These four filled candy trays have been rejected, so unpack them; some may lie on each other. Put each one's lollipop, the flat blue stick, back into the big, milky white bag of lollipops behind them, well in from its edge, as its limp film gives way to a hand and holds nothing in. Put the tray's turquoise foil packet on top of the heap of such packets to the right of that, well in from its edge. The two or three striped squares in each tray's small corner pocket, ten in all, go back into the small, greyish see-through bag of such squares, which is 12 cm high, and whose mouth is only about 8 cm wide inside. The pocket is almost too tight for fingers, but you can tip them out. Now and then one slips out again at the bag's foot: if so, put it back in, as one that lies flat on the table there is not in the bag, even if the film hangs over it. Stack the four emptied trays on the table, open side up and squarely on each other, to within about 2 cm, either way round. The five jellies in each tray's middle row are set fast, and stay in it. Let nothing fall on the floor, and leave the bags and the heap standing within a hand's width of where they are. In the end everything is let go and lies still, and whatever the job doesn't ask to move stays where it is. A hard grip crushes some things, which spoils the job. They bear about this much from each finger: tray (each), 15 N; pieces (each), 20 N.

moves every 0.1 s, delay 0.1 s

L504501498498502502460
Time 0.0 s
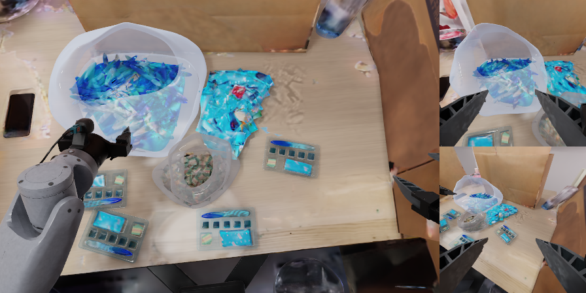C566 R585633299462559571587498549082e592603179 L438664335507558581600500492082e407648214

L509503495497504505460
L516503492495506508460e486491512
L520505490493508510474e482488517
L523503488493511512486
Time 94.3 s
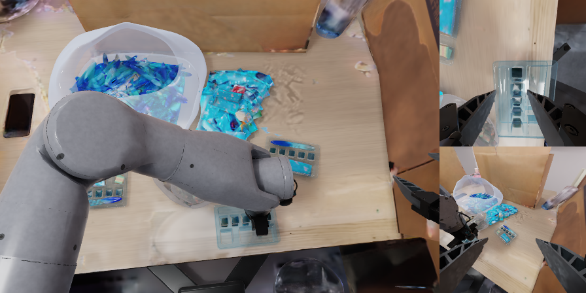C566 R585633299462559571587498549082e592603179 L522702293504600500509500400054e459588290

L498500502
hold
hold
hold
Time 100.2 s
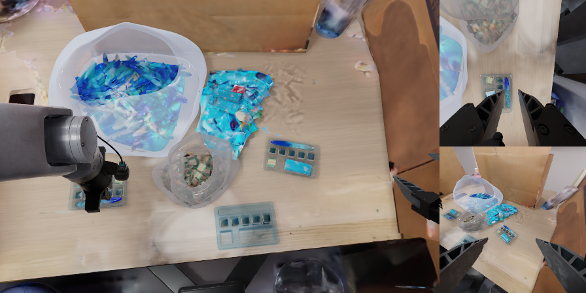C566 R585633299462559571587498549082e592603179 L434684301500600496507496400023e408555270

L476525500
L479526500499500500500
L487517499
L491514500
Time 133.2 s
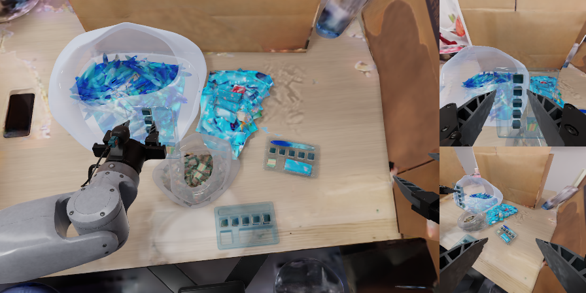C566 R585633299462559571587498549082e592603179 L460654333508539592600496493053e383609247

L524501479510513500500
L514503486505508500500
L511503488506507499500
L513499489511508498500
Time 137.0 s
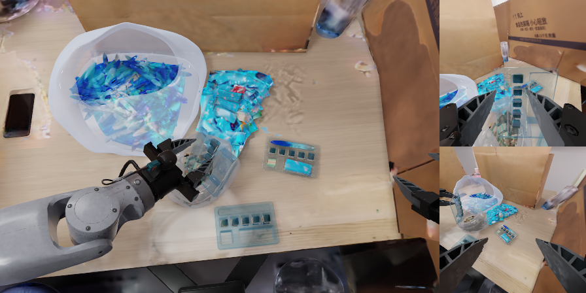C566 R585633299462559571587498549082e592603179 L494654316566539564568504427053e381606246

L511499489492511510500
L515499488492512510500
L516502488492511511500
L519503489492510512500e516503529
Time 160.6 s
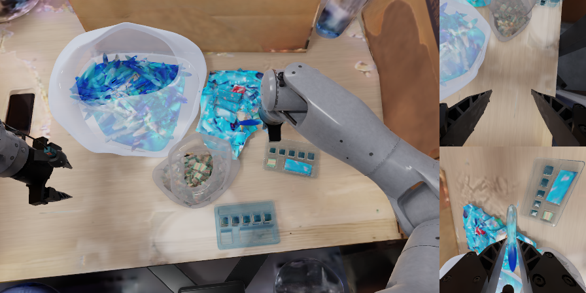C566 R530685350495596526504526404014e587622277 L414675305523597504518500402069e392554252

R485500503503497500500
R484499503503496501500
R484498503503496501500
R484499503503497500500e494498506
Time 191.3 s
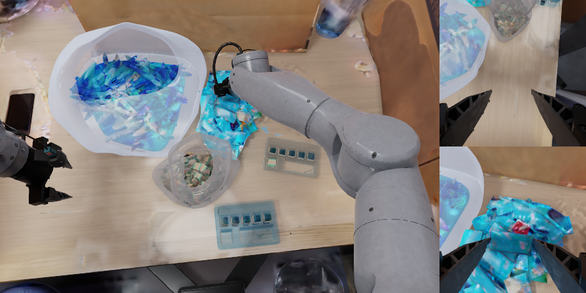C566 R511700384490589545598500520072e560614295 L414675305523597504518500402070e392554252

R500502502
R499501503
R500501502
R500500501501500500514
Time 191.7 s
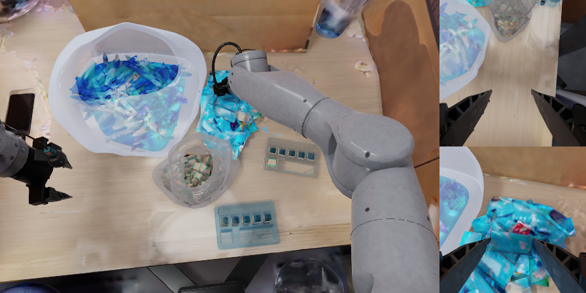C566 R511700385490588546598500520072e558615295 L414675305523597504518500402070e392554252

R501500501501500500511
R502500500500500499507
R503500501
R503499501
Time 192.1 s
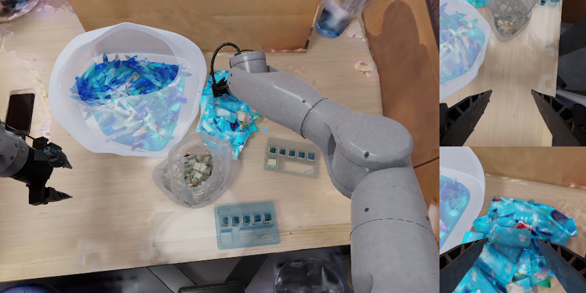C566 R511701385490588546598500520082e558615295 L414675305523597504518500402070e392554252

hold
hold
R502499501
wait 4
R504497497499503501500
R508495493498506502500
R509494492498508503500
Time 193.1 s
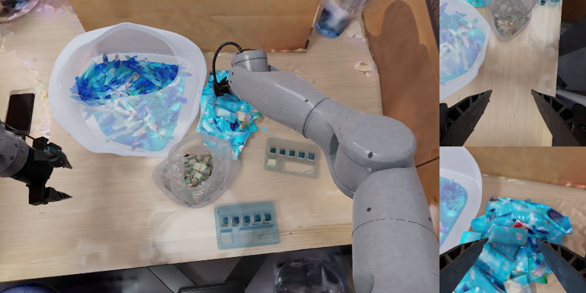C566 R512699384492589545599500517082e560615295 L414675305523597504518500402070e392554252

R510495491497509503500
R510496490497509503500
R507497493498506503500
R507498492498507503495
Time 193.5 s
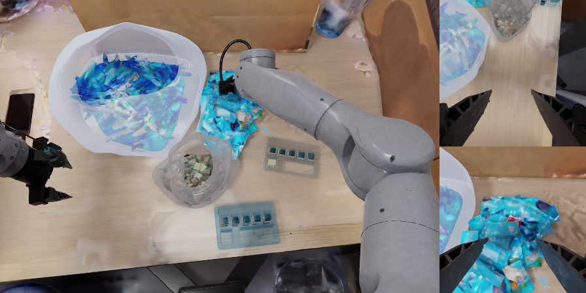C566 R516697381494590543600505505082e565614293 L414675305523597504518500402070e392554252

R510498491497510503495
R510498490497510503492
R508498492498507502492
R507500491497508503494
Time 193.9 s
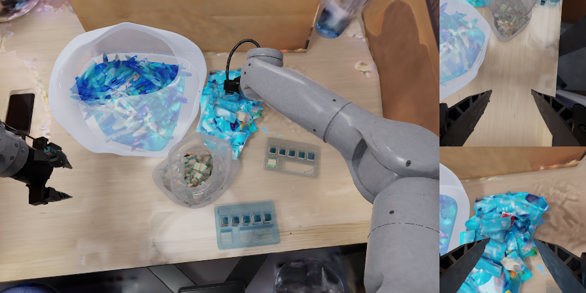C566 R520695378496591541599508492073e569615291 L414675305523597504518500402070e392554252

R509500490496511504500
R511500490496511504500
R511501490496512503500
R511501490496513503500
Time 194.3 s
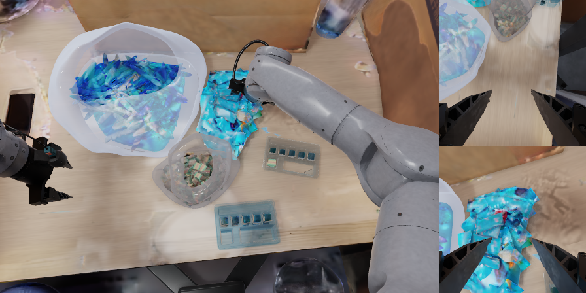C566 R524695374497593537596512476070e572615290 L414675305523597504518500402070e392554252

R509501490497511504500
R510502490497511504500
R511503489496512504500
R510502490496511503500
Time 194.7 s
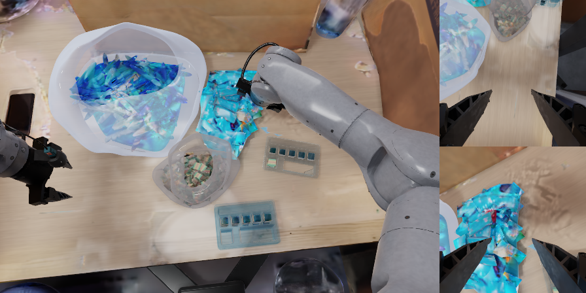C566 R528695370499594533590516459070e575616288 L414675305523597504518500402070e392554252

R510501490496511503500
R510501490496512504500
R510502491497511504500
R510502490497511503500
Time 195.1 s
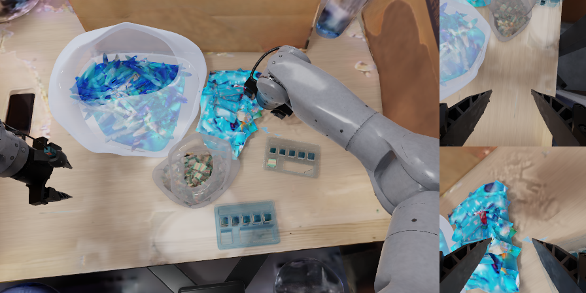C566 R532695367499596528581517444070e578617286 L414675305523597504518500402070e392554252

R511502489496512503500
R510501490496511504500
R510501490496512504500
R511502490496513503500
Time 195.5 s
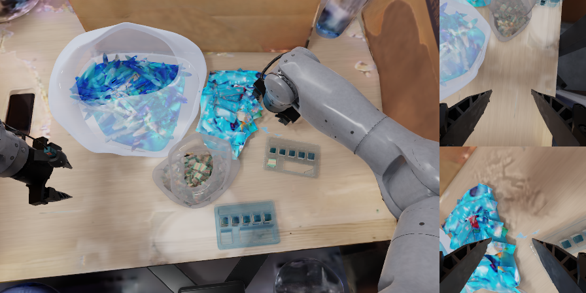C566 R536695363498597523569518430070e581617284 L414675305523597504518500402070e392554252

R510502490497511503500
R510502490497511504500
R511502489496512504500
R511501490496511503500
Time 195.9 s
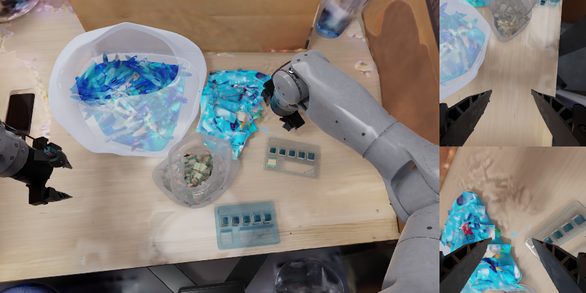C566 R540695359497598519555518418070e584617281 L414675305523597504518500402070e392554252

R510501490496511503500
R510501490496512504500
R510502490496512503500
R511502490496512503500
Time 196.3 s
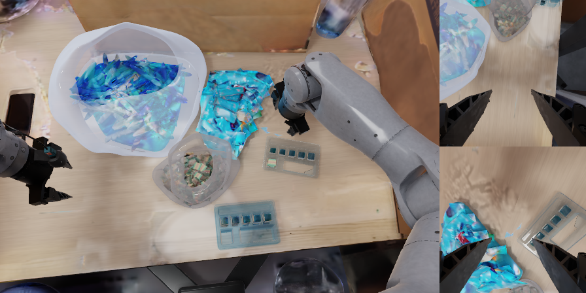C566 R544695355495599515539515409070e587618279 L414675305523597504518500402070e392554252

R510502489496512504500
R511501490497511503500
R511502490496511503500
R511502489496512504500
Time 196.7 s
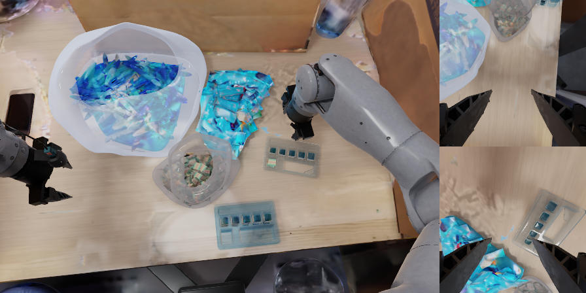C566 R548695352492599511522512403070e590618276 L414675305523597504518500402070e392554252

R511503490496512503500
R511505491497511502500e504510489
R510506490497510503500e503512488
R507509488496509504500
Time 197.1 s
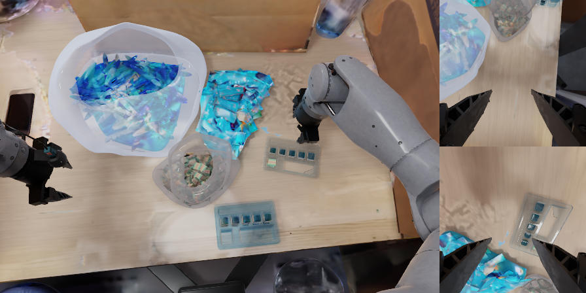C566 R553695348490599508505509401070e592619273 L414675305523597504518500402070e392554252

R508508490497508503500
R508508493498507502500
R507508493498505501500
R506508494498504501500e499512492
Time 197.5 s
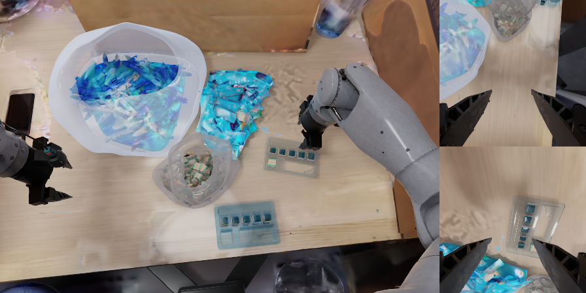C566 R556698345486599506495505400070e594621269 L414675305523597504518500402070e392554252

R505507495499504501500e498513492
R500508493498504502500
R501507494498503501500
R502506496499503501500
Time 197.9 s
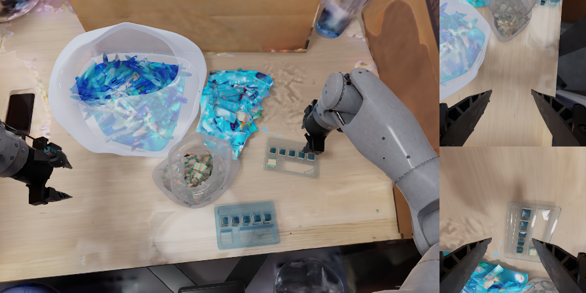C566 R558700343486599505489503401070e593624267 L414675305523597504518500402070e392554252

R502506496499503501500
R503505496499503501500e498509494
R503504497e497510494
R499505496499502502500
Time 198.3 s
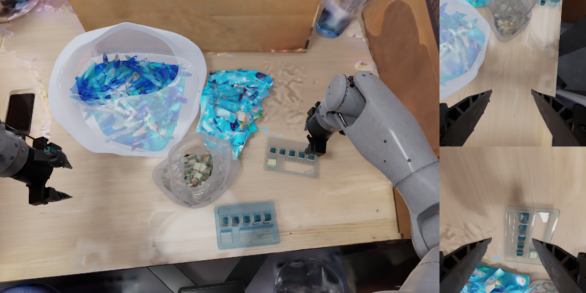C566 R560701342485599505485503401070e593626266 L414675305523597504518500402070e392554252

R499505496
R500504497
R500504498499501500500
R500504498499502501500
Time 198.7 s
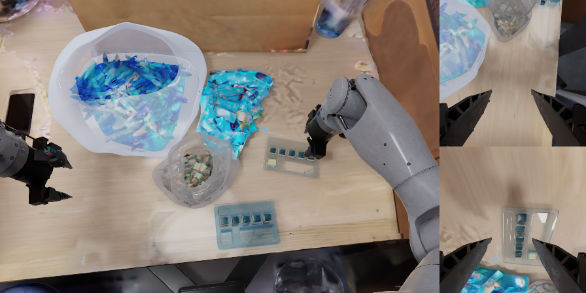C566 R560703341484599504484502401070e593627264 L414675305523597504518500402070e392554252

R500504498
R500504498
R501504498500501500500e497507496
R501504498500502500500e497507496
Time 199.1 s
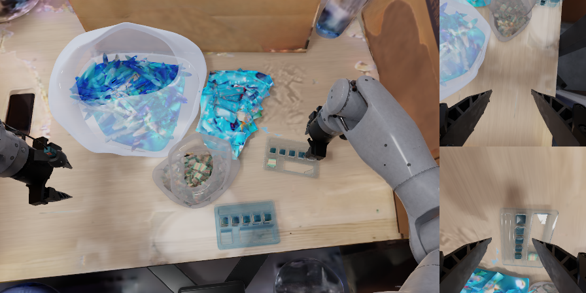C566 R561704341484599504482501402070e593628264 L414675305523597504518500402070e392554252

R497505496
R498504497499501501500
R499503498
R499502499
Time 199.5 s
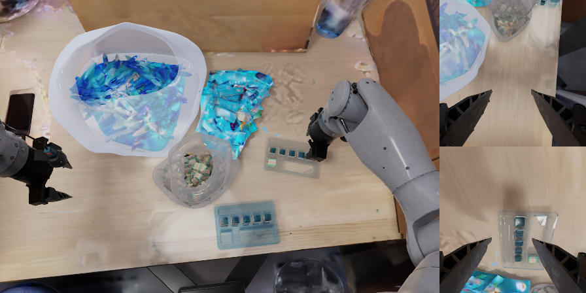C566 R561705340484599504481501402070e593629263 L414675305523597504518500402070e392554252

R499502499
hold
R498501500
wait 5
R501501499
R501502498
R501503498
